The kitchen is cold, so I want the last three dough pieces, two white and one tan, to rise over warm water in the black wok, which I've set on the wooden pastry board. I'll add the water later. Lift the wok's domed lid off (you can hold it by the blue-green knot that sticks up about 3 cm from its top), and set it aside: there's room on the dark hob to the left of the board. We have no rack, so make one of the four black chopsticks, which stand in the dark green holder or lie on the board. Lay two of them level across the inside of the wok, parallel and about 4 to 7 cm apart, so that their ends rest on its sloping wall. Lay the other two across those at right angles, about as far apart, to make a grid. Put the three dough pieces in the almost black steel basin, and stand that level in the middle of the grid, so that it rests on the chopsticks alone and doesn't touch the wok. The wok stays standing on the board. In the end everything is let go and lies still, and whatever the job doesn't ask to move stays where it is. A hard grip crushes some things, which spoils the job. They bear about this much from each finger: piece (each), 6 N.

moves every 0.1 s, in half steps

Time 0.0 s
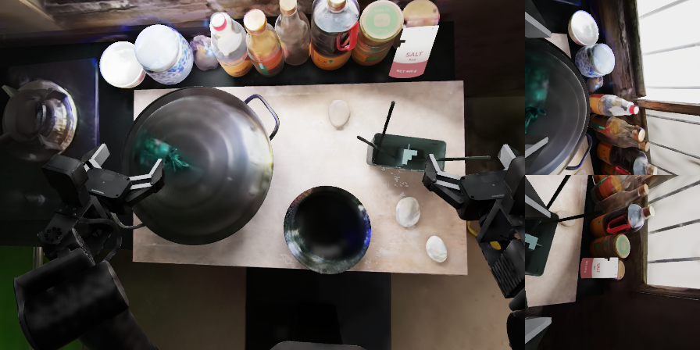C581 R558660270488560579599502513107e572650154 L417657269520559578597500475107e429651155

L513502491502496500487
L526504481504492498487
L543520474504492496467
L541530476504490498474e549478437
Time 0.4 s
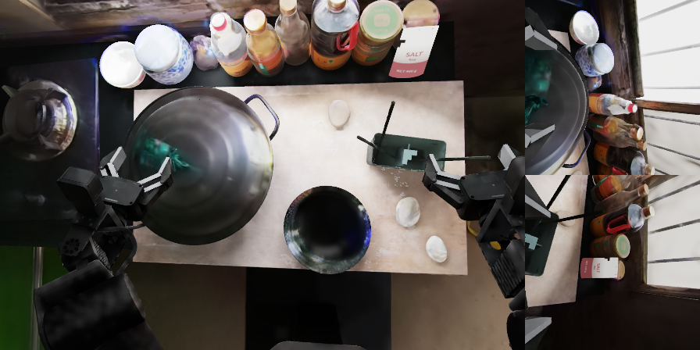C581 R558660270488560579599502513107e572650154 L423659267515555582598501481081e437650149

L538532478502492496484e523472436
L524522480
L511524491
L504522502
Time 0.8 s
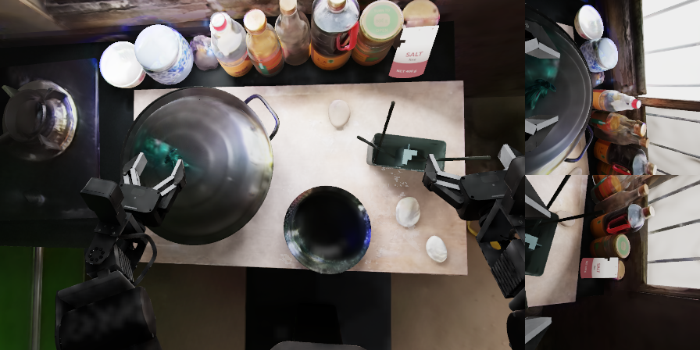C581 R558660270488560579599502513107e572650154 L427663265514554583599500483071e439647142

L500526504e475490487
L500520504e463488484
L496518500
L498514500500498502500
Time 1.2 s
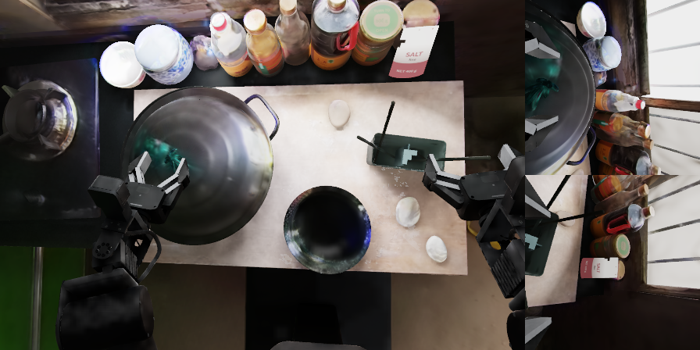C581 R558660270488560579599502513107e572650154 L427667266514554583599500483071e435645140

L500514502
L502516502e465488490
L500514502e453486489
L496510498498502502460
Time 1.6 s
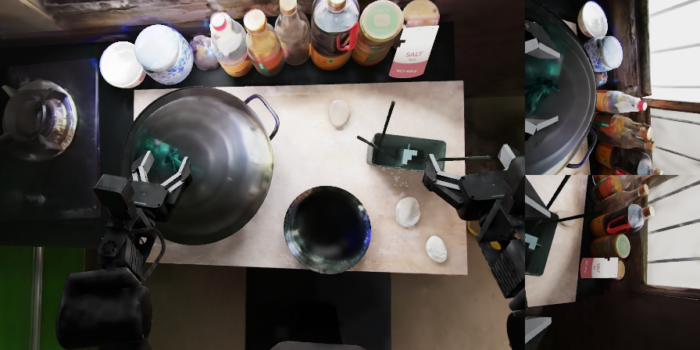C581 R558660270488560579599502513107e572650154 L427669266514554583599500484065e431644139

L498504498500500500460
L498502498500500500460
L498502498498500500460
L498502500498500500472
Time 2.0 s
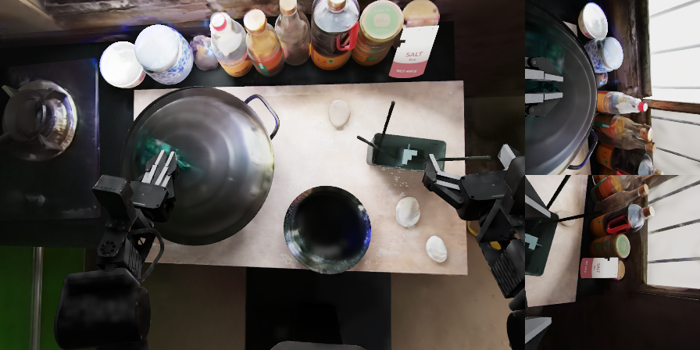C581 R558660270488560579599502513107e572650154 L427669266513554583599500484015e430644139

L502502500500500500487
L502504498500500500487
L502502498500500500486
hold
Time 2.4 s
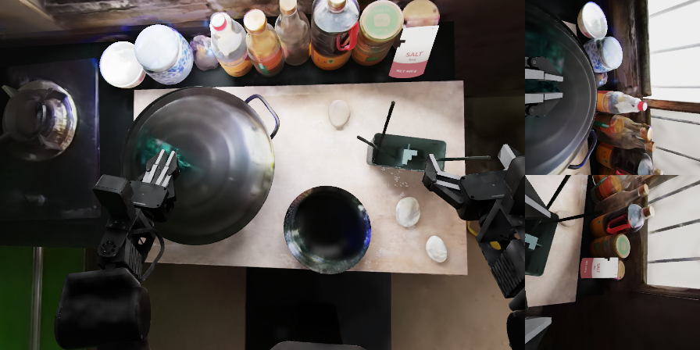C581 R558660270488560579599502513107e572650153 L427669266513554583599500484015e430644139

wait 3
R504502478498500500500 L498478500
R508504457496500498500 L496452502
R510512441492502497500 L481430512502498500490e468512533
R511516435490502497500 L467414523508496503490e461516546
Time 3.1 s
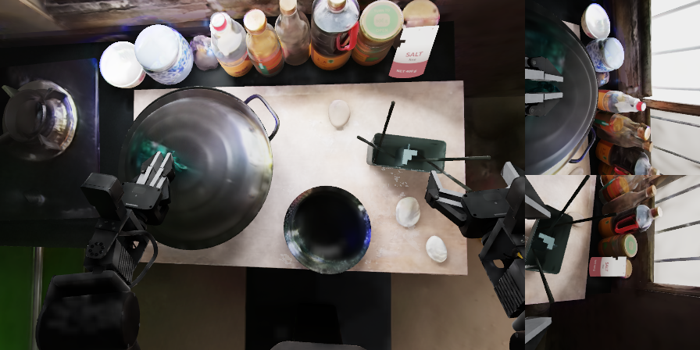C581 R560661261490563577599501513107e573646146 L426663265514557581599497485014e427645143

R513516437490500497500e531454431 L459418524508494505490
R512522439488500497500e538454440 L449440527508490503490
R522530440484502494500 L436456532508488503490
R514532441484500496500 L426470531506484503490e474508540
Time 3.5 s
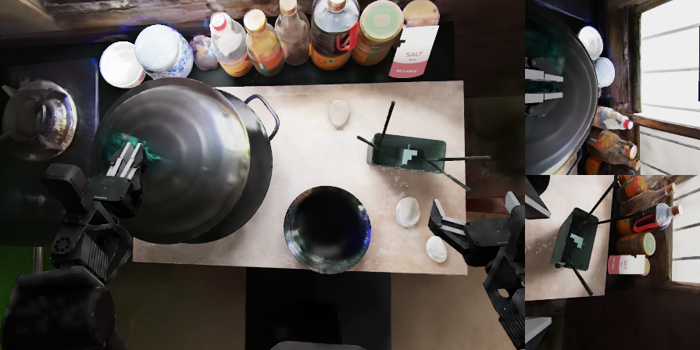C581 R562665249491569572599500512107e577638135 L415655269507557582600499493014e424648151

R508520465490500499500e523470470 L456476522506490503490e474500519
R512522465490500499493e529468475 L450482519506490503490
R525530456486500497493 L437488524504488500490
R524538446482502498495 L425486528504484502490
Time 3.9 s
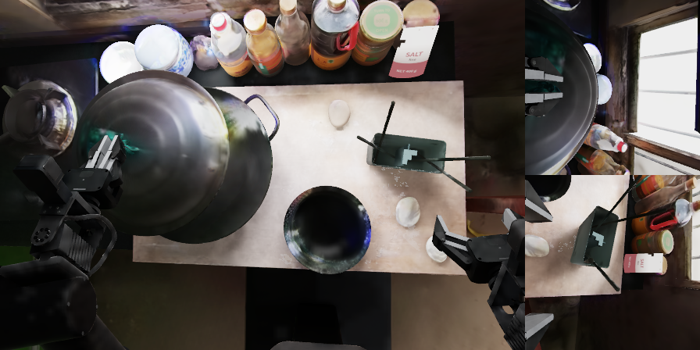C581 R565670241492575566599500512101e581632128 L404655272499557582600499502014e420649156

R513524467490502499500 L454484521506490503490
R515526467490502499488e538458480 L454484521506490503490e478496516
R524532458488502499489e547448477 L439486524504488502490e472496521
R537540450483500494492 L419484526504484504490
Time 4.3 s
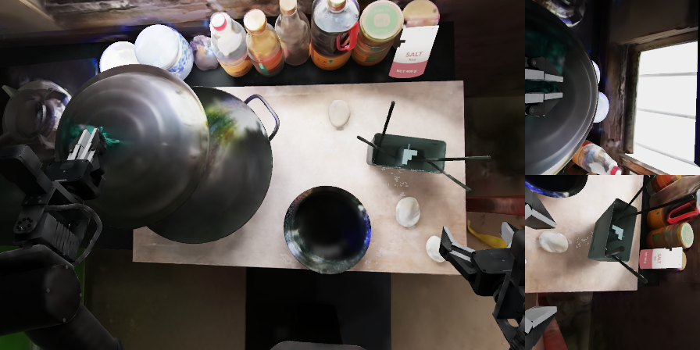C581 R569676234493580560599500511090e586624124 L393655275492557582599499510014e417649160

R521526468488500497500 L452482521506490503490
R521524472490502499486 L454484521506490501490
R526532462488502501486e528458485 L439486524506486501490
R535538455486502499490e534450485 L423482528506484503490e473494531
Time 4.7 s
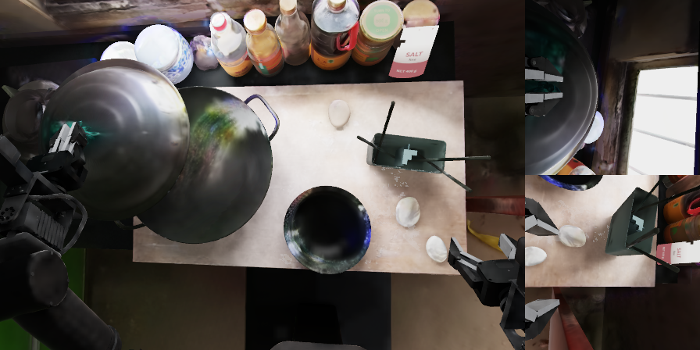C581 R573681227494584553599501510077e589619121 L382656279485557581598499519014e415649165

R526526466490500497500 L452480521506490503490e474492519
R517518476492502497492 L450482519504490502490
R516520478492502499492 L437486522504488502490
R521524472490502499494e515478495 L423484524504484502490
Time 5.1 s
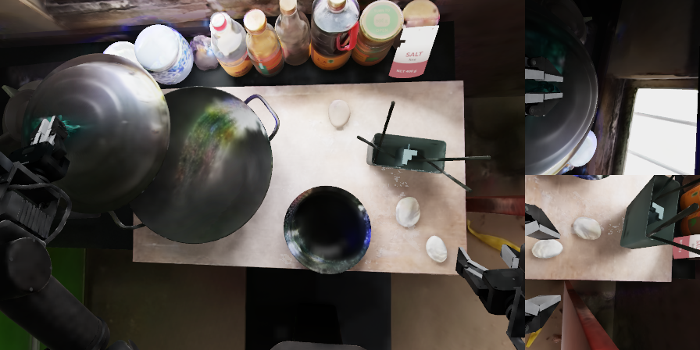C581 R577686222495588548600501509070e592614120 L370657281478557579596500527014e411648169

R516514482e516480498 L452482519506490503490
R507504493 L452484519506490503490
L436490519506488503490
L423490522504486502490
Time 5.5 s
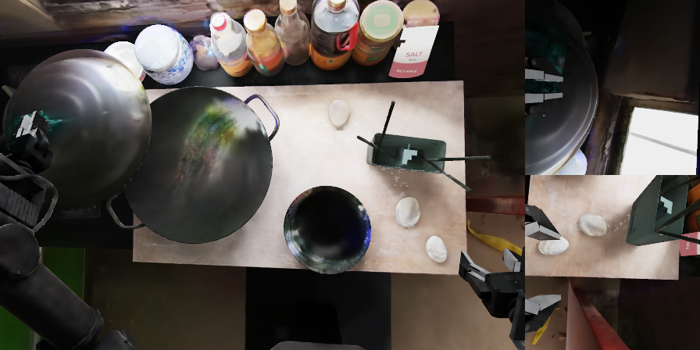C581 R578687220496588546600500509069e594612120 L359658284471557577594500535014e408647174

L452484517504492502490
Re514488501 L450484515506492503490
Re516488502 L434490517506488503490
R504502498 L422496516504486502490
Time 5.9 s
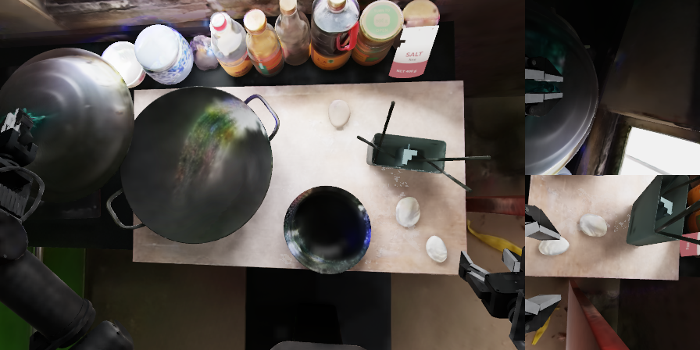C581 R578687220496588546600500509069e595611120 L348660286466557575591500542014e405646178

L452486515506492503490
L452486515506492503490
L436492518504490502490
L422494516504486502490
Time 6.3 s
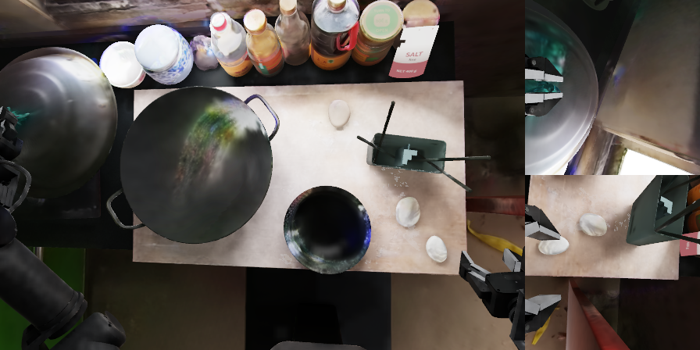C581 R578687220496588546600500509069e595611120 L337663287460557572588500548014e403644182

Re516486504 L452486515506492503490
Re516486504 L452486515506492503490
L436492518504490502490
L424494516504488504490
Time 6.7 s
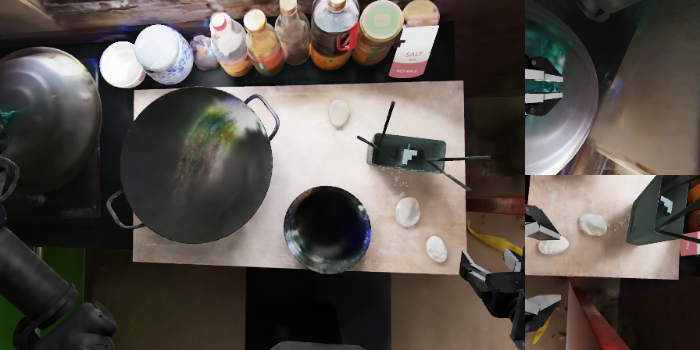C581 R578687220496588546600500509069e597610121 L325665289455557569584500554014e400641187

L452484515506492503490
L456492516506492503490
Re514488503 L448502517504492502490
Re516486504 L446504513504492502490
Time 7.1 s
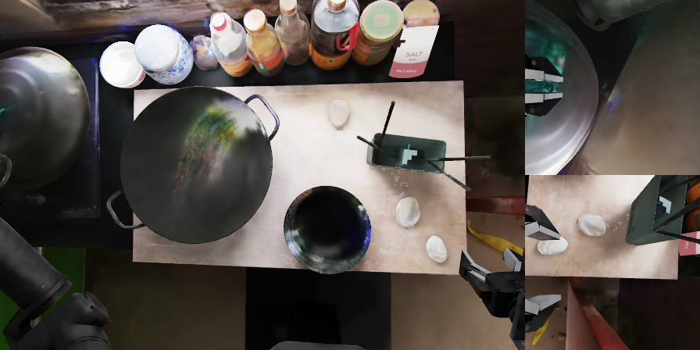C581 R578687220496588547600500509069e598609121 L316669290451557566580500559014e397638192

L456496514506492503490
L471490511504496502490
L483494510
L489496509506500505490
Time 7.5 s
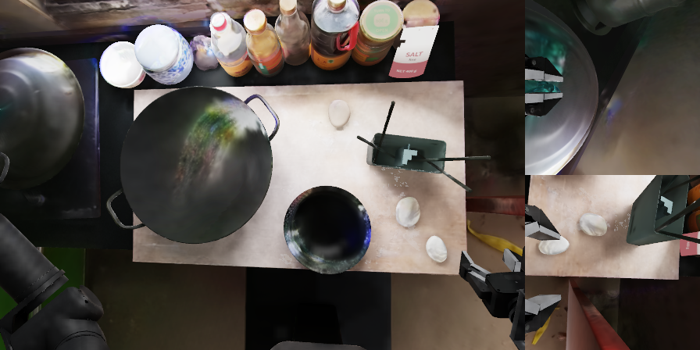C581 R578687220496588546600500509069e599608121 L312672291449556565579500561014e396637194

L493498507
Re514488503 L495500508
Re516486504 L493498505
L493496505
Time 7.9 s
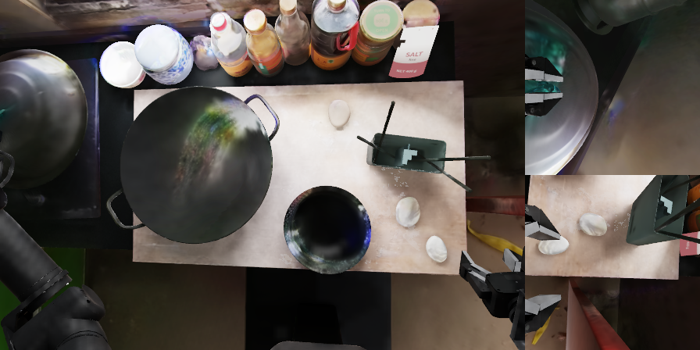C581 R578687220496588546600500509069e601607122 L312675291449556565579500561014e397637194

L495494508
L495496508
L495492508
L495486508
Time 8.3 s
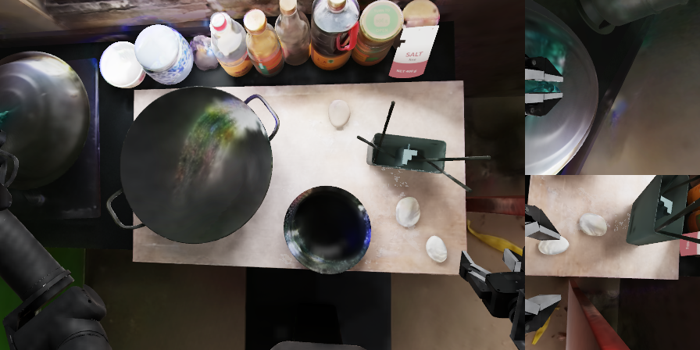C581 R578687220496588546600500509069e601607122 L312677291449556565579501561014e397637194

Re510490503 L495480510
Re508492503 L495480510
L495480508
L495486506
